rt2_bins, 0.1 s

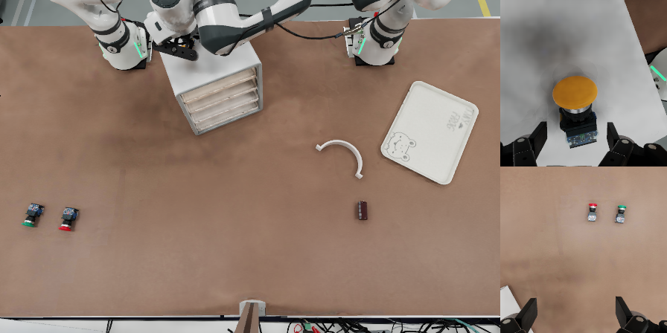R 515 -573 506, 2 -1 -100, -4 -100 1, 89. L 171 -181 309, -49 -9 -87, -19 -96 21, 70. Camera 867 25 1045, -33 -2 -94, 0 100 -3

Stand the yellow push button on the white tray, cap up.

0 128 128 128 128 128 128 1 128 128 128 128 128 128 53
